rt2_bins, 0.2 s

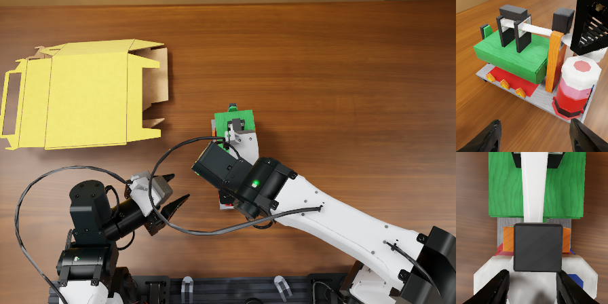R 223 -8 143, 36 2 -93, 10 -100 1, 34. L 203 126 145, 55 -74 -38, -80 -59 -1, 51. Camera 28 21 917, 31 0 -95, -1 -100 0

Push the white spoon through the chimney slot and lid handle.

0 129 128 128 128 128 128 172 128 128 128 128 128 128 120
